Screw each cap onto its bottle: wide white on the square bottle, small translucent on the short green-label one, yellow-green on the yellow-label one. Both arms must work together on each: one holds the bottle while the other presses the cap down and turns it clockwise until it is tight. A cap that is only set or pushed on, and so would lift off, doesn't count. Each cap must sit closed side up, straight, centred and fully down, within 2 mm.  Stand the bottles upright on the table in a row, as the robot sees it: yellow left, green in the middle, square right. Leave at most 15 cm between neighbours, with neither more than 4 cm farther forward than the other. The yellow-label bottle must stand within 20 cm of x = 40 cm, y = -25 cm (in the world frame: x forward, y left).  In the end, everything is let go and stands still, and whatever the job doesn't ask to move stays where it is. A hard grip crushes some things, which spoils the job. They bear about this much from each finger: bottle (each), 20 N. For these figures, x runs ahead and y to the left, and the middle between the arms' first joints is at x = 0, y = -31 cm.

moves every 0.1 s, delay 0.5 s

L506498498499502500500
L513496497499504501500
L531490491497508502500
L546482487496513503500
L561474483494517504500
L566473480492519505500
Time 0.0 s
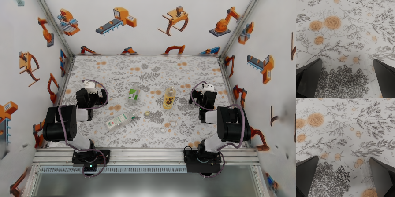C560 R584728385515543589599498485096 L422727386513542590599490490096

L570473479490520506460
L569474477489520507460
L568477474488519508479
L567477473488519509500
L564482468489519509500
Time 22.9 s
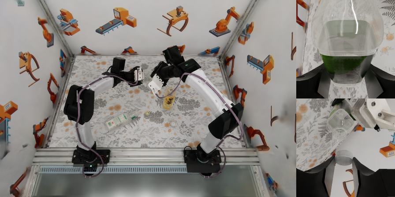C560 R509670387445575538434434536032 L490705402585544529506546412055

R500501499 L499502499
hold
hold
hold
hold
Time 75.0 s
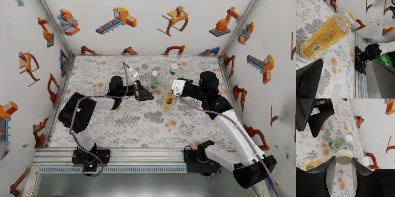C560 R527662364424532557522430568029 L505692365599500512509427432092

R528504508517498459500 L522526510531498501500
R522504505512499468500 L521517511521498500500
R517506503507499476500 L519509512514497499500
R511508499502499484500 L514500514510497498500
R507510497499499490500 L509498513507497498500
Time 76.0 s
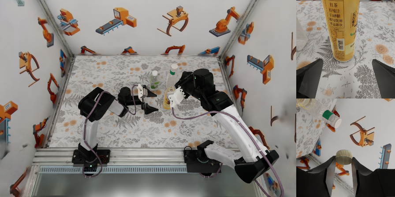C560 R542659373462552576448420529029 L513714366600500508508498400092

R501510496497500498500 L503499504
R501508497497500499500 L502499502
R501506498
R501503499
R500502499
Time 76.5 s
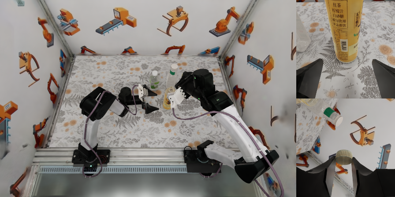C560 R543660372464554577445421529029 L514715367600499510510500400092

hold
hold
hold
hold
hold
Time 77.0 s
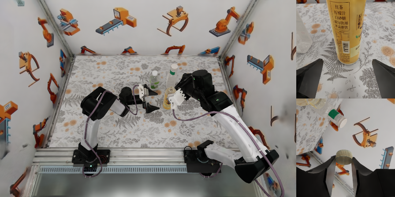C560 R543662371465556575444423531029 L515715368599499510510501401092

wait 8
R500499500501500500507 L503500500
L506501500
L514501501
L520503503
L528505504
L532507505497499501500
L531509506496498502500
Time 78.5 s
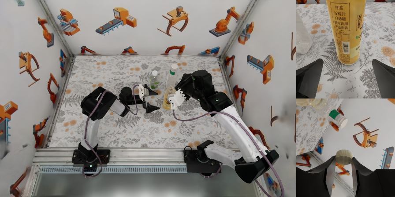C560 R543662371465556575444423532029 L515714368599498510510502401092

R500498501 L528510506496498502500
R500498501 L521510506495497502500
R500498501 L515510505496497503500
R500498501 L508509504495498503495
R500498501 L505508504496498503495
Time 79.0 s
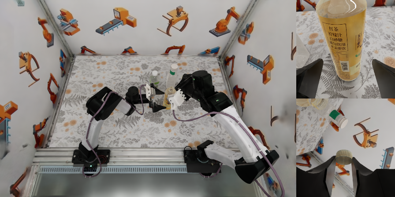C560 R543662371465557575444424532029 L526713368600496508508505400092

L502508503496498502494
L500509502496498502494
L500509501497499502494
L499507500497499502494
L499507500497499502494
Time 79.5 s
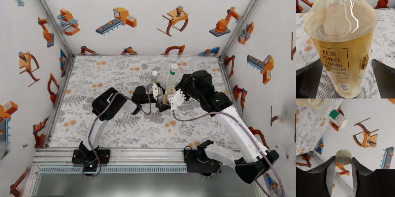C560 R543662371465556575444423531029 L534714370600496508508504400090

L499506500497499501494
L500504500498500501494
L500503499498500501494
L500502499499500500494
L500500499499500500494
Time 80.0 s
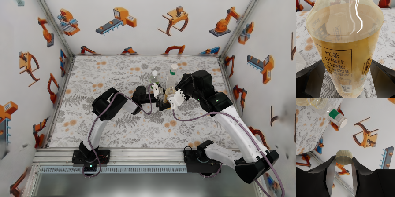C560 R543662371465556575444423531029 L534714370600497509510503401079

L500499500500500500494
L500499500500500500494
L500499500500500500494
L500499500500500500494
L500499500500500500494
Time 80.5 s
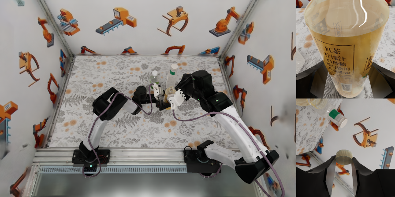C560 R543662371465556575444423531029 L534716370599499510510502401070

L500499500500500500495
L500499500500500500495
L500493500500500500507
L500488500
R498500500499499500500 L495474501502499501500
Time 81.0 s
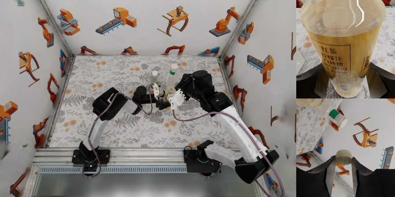C560 R543662371465556575444423531029 L534716370599499510510502401062

R496500499 L491461503503498502500
R482502492497493497500 L473456508512493506500
R469503485494489494500 L456457514521489509500
R450508475490483489500 L433476519529483516500
R441514468486479485500 L417495528535478521500
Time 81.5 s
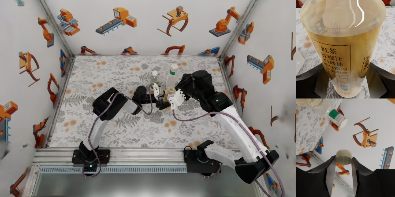C560 R543662371465556575444423531029 L534716370599499510510501401061

R442524470485480483500 L413507529536477524500
R451531476485483483500 L417507528537478524500
R467538489488490485500 L435501522532483520500
R477539498491494488500 L450495517527488516500
R489532503494497492500 L471491511520493510500
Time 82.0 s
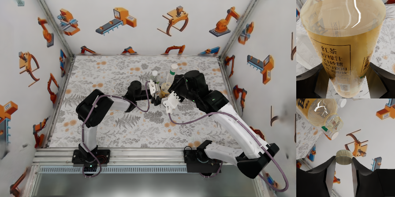C560 R529660366456559567437426523029 L523703373598506521520519404061

R493524504497499495500 L482489506514496506500
R497517502498499497500 L489489503510498503500
R498515501498499497500 L491488501508499501500
R500515500497499496500 L492488500506499500500
R500515500497499496500 L492488500506499500500
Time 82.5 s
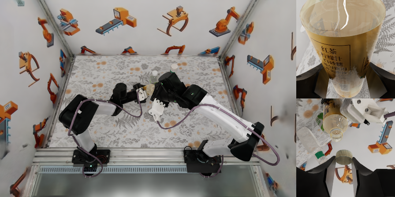C560 R509669361453573550423438519029 L498708381587518547531554422061

R501515499497499496500 L493488501505499499500
R501515499497499496500 L496491501504500499500
R501514499497499497500 L498496501
R501510499498500497500 L501497500
R501506499 L501496500
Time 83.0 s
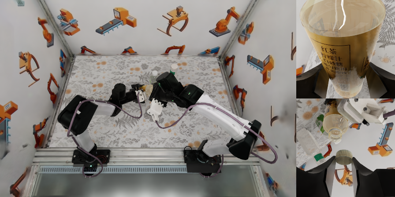C560 R508670362453573550423439518029 L495708382585518549530561426061

R501502499 L502497500
R501501499 L502498499
R501501499
R501501499
R501501499
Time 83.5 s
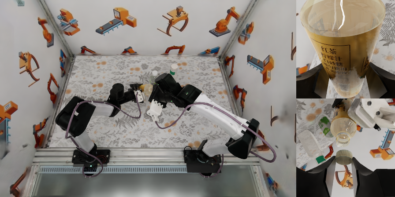C560 R508673362455575548421441519029 L494706382585517551530563429061

L501501499
L501501499
L501502499
hold
hold
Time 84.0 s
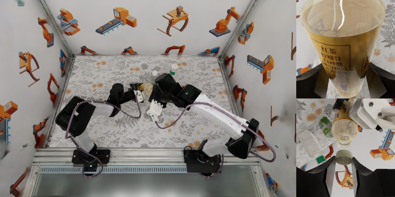C560 R508674362455575548421441519029 L494705383585515551531564429061

hold
hold
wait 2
R499502502500500501504
R496505503
R493509506
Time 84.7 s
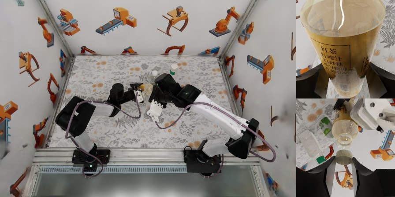C560 R508674362456576548421442519029 L494705382585515550530564429061

R490511509
R489508510
R489505511502500503500
R489503511502500504500
R490506511502500503500
R491508509
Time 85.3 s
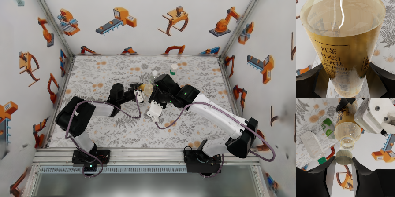C560 R508677362457577547420444520029 L494705382585515550530564429061

R493510507
R493508507
R494508507 L501499499
R494508506 L501498500
R495508505496506506500 L501498499
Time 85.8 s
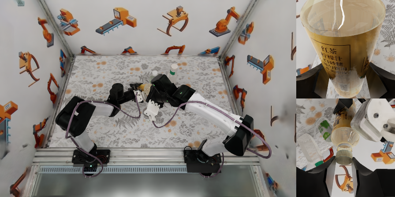C560 R505679364456576548420443519029 L494705383585515551531564429061

R495508504491512510500 L502497499
R495508504485523517500 L502497499
R495507504479532523500 L502496499
R496504503476538527500 L503494499
R497504502474542529500 L504493499
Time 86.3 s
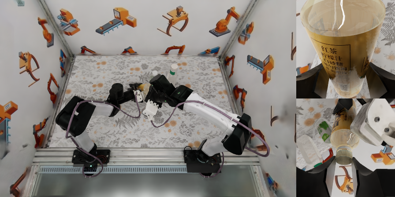C560 R504680366457576548421442519029 L493706383584516551531563429061

R497503501473543530500 L504493499
R497503501472543530500 L504494498
R497504501471543530500 L503494499
R497505501471544531500 L503495499
R497505501471544531500 L503495499
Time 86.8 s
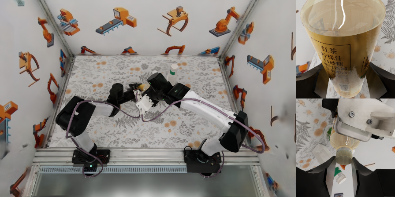C560 R503682367456576549444435551029 L492707383583518552531563429061

R497506501471544531500 L502495499
R496508501470544531500 L502495499
R496508502470545532500 L502496500
R500500500500500500500 L501496500
R500500500500500500500 L501496500
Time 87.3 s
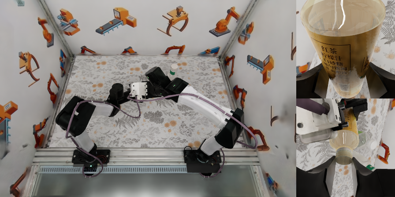C560 R502681367457575550495443582029 L492707383584517552531563429061

R501500501502497497500 L501497500
R501500502 L501497500
R501500502 L501497500
R500502504 L501497500
R498505505 L501497501
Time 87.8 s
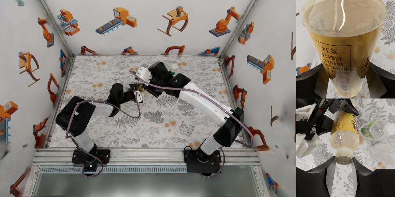C560 R503680367455575549543470585029 L493706383584517551530564429061

R498506506 L501497500
R498506506 L501497501
R497507506497505503500 L501497501
R496508506494510506500 L501497501
R496508506491514510500 L500497501
R495509506489518512500 L500497501
R494509507487520514500 L500497501
R494509508486521515500 L500497501
R494509508489517512500 L500497501
R500500500500500500500 L500497501
R500500500500500500500 L500495502
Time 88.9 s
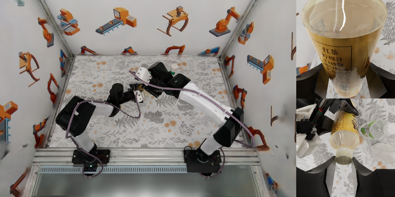C560 R503680367456575550547473584029 L493706383584517551530563429061

L500495502
R501500502 L500495502
R501500502500501500526 L500495502
R501500502500501500526 L500495502
R501500502500501500516 L499499502
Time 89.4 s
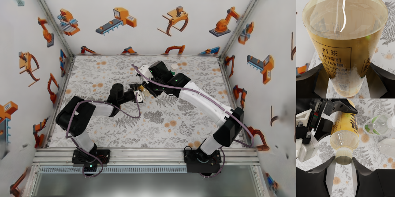C560 R503681367456575550557481580029 L493707383585518550530562428061

R501500502 L492516503495497504500
L490526502492497506500
L491527501492497506500
R502496498 L491527505489498504500
R504492495 L490527509486499502500
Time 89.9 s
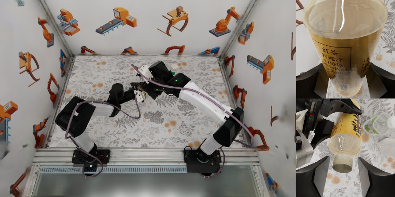C560 R503681367456575550557481580053 L495702382586510550532565431061

R513483490500502502500 L486526523479500494500
R522474486501504504500 L485525534473503487500
R538466486504511510500 L482525544466505479500
R553461488507518516500 L482522547462508473500
R569470495509528522500 L487520539464509473500
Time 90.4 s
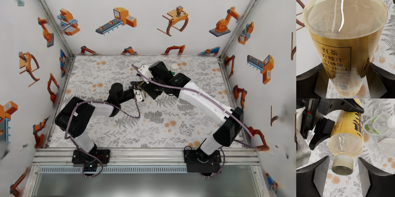C560 R503681367457575549557481580054 L495699383586508550533566432061

R572478503511535527500 L491519530468510475500
R571483511513538531500 L498524513476509482500
R568481516515539533500 L502528503482507488500
R559477517516535532500 L502530496488505493500
R550475516516531530500 L501529497492503497500
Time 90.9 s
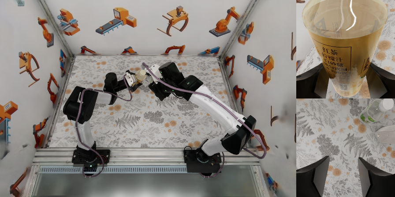C560 R516676363458572555567484573054 L486705403587505549545534418061

R531476512514521524500 L500523499495502498500
R517479509513513519500 L499520500496501499500
R503481506511505513500 L498517500496501500500
R497482505509501509500 L498516500496500500500
R494481504508499507500 L498515500495500501500
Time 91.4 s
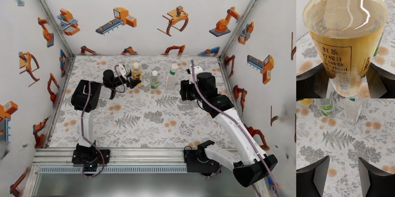C560 R549676364477555580596502526054 L484711409590498543543506410061

R495482503508498506500 L497516501495500501500
R495483503508498505500 L497517500495500501526
R495483503508498504500 L497517501495500501526
R496485502507498504500 L498517500495500501515
R497490501505499502500 L499513500495500501500
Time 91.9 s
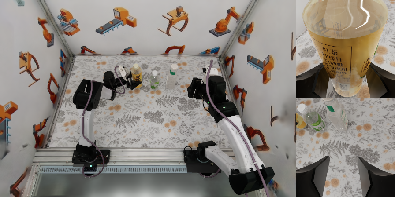C560 R558674366485548587598515509054 L485712409591496542542506409061

R499496500 L499508499497500501500
L500504499
R500502500 L500504499
L500503499
L500502499
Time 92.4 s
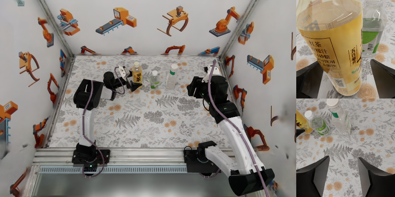C560 R557670367482542589598518511054 L484715409591497542542504409086

hold
hold
hold
hold
hold
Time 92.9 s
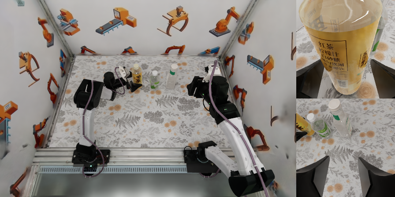C560 R556670367482540590598519512054 L484716409591499542542503409086

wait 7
L495499497
L489497495
L476495488
L466490482
L461476477
L461462475505502499500
L467453473506503499500
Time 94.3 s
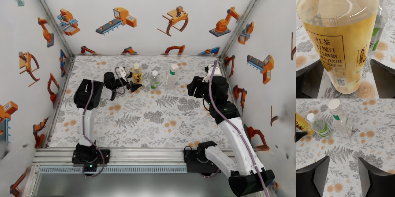C560 R556670367482540590598519512054 L484717409591499542542502409086

L472453470505504499500
L481464473502504500500
L488476477500504500500
L495490484498503500500
L499499488496502500500
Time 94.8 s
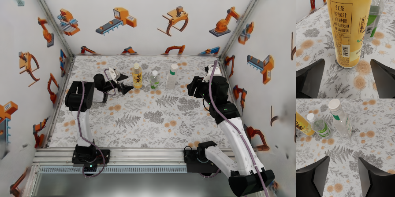C560 R556670367482540590598519512054 L469714404589501545545499411086

L500502491497502500500
L500500493
L500498494
L500498494
L500498495
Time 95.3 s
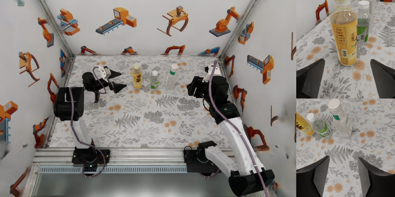C560 R556670367482540590598519512054 L461701398590498543543504410086

L500497497
L500498499
hold
hold
hold
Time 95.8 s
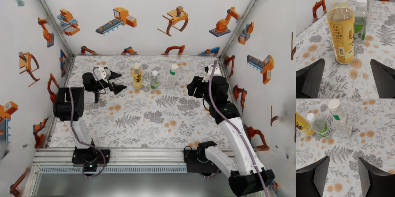C560 R556670367482540590598519512054 L461702396591499542542502409086

hold
hold
hold
hold
hold
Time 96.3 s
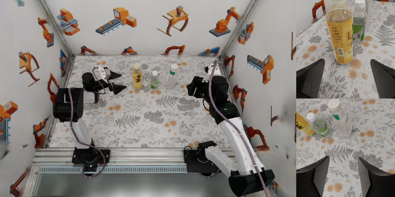C560 R556670367482541589598518512054 L461701396591498541541502409086

hold
hold
hold
hold
hold
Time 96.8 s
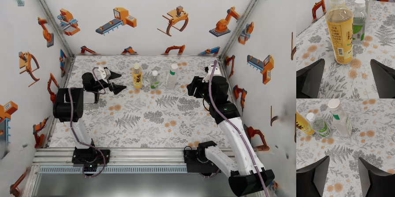C560 R556670367482541589598518512054 L461701396591498541541502409086

done
